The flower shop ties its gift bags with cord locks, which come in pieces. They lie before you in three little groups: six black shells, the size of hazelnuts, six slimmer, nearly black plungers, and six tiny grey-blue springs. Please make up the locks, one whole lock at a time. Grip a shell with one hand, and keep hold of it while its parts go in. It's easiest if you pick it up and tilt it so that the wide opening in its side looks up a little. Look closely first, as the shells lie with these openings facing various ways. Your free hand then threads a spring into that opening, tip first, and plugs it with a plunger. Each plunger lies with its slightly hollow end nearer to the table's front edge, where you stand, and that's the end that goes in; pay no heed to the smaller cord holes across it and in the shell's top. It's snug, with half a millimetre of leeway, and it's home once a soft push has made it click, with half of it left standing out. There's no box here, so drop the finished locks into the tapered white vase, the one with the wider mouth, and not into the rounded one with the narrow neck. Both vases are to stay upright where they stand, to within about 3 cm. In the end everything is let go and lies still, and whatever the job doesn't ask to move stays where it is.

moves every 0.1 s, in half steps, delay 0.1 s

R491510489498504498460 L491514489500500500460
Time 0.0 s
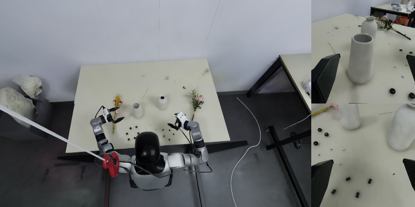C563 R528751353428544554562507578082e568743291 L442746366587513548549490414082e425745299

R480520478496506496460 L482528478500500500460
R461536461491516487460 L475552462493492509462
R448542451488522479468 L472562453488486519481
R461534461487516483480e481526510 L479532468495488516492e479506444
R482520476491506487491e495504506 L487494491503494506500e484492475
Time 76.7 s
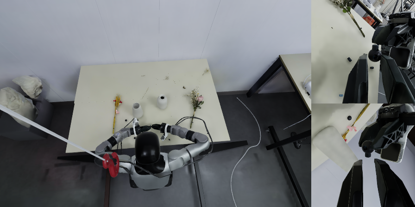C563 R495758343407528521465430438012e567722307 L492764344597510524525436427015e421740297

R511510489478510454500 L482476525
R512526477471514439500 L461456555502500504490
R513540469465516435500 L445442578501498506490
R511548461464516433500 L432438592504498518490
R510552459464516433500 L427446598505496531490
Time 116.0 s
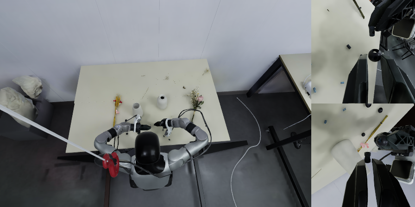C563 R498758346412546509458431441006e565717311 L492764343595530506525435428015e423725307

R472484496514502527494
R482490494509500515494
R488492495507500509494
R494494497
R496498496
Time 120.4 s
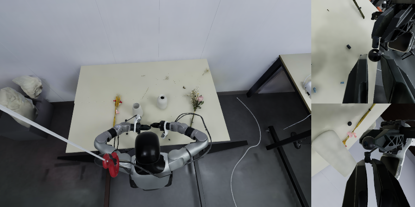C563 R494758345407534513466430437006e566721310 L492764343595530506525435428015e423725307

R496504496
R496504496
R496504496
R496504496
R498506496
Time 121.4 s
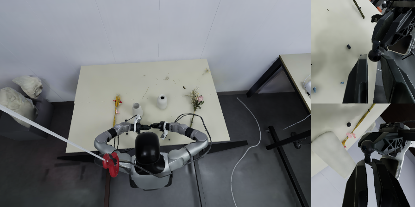C563 R493758344407534513466430437006e566722310 L492764343595530506525435428015e423725307

R500502498
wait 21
R500502498
R500502498
R498504496
R499506494
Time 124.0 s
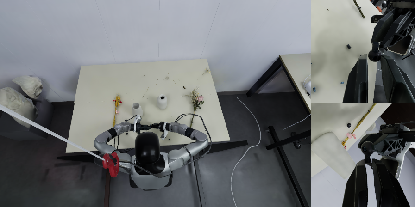C563 R493759344407534513466431437006e566722310 L492764343595530506525435428015e423725307

R499506494
R499506494
hold
hold
hold
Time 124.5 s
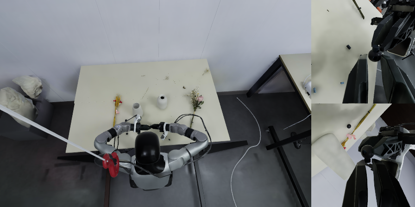C563 R493759343407534513466431436006e566722310 L492764343595530506525435428015e423725307

hold
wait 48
R500500500498500500514
R500500500498500500506
hold
hold
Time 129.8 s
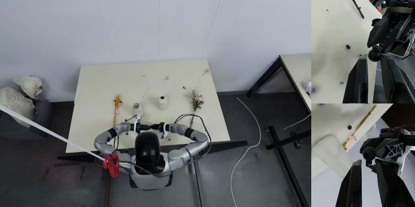C563 R493760342407534512466430437012e566723310 L492764343595530506525435428015e423725307

hold
hold
hold
R502494504
R504492504
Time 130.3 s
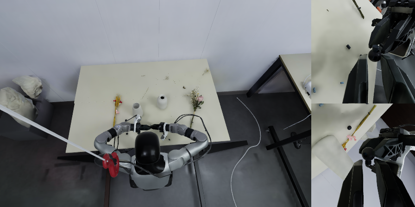C563 R493760342407534512466430437012e566722310 L492764343595530506525435428015e423725307

R509488507
R513484511
R517482515494508499500
R516482519486516499500 Le497514494
R517486517466532495500 L495492508e497512494
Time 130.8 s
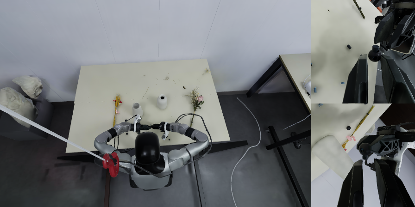C563 R495758343407536512464427442012e566720309 L492765343595530506525435429015e423725307

R513488513451542492500 L488480519
R515490509437552491500 L479464536
R518492506431554490500 L468458545
R522494504427556490500 L456452562502498504490
R522496504427556490500 L452450572503496508490e516482521
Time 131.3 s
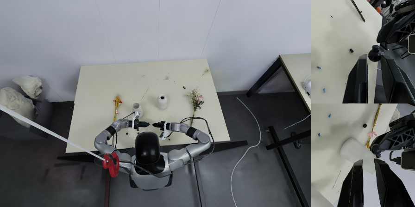C563 R497756344416550523447416486012e567716307 L488759349595530505524436427015e423724308

R528498506427558490500 L447456576509496517490e524482526
R532500505425560489500 L443458577512496523490
R538500503425560489500 L443464579516496529490
R540500501427560490500 L443474575517494534490
R548502500427558488500 L440492569518492542490
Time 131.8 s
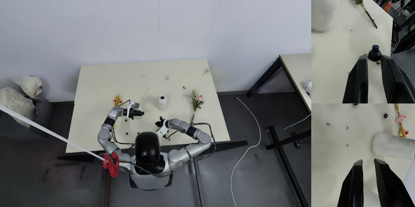C563 R503755344432571521450435557012e567712307 L478747367590543510533449420015e431717315

R552504500427558488500e498500504 L436506565518490546490
R560504497429556488500e500502502 L443512557520492550490
R566502500433556490500 L443514553524490552490
R581500497439552489500 L450518542524492550490
R591502496441550489500 L459522535522492548490
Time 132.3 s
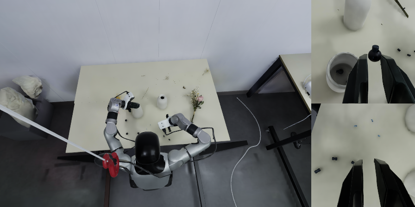C563 R513756343444582505472475593012e566712307 L470746378574564521547473416015e439713320

R597502494460536493500 L470526523518494542490
R599506492476524496500 L479528514515496537490
R585506493490512499500 L483530507510498527490
R565504496 L486530503506498519490
R538500499 L486522501501498512490
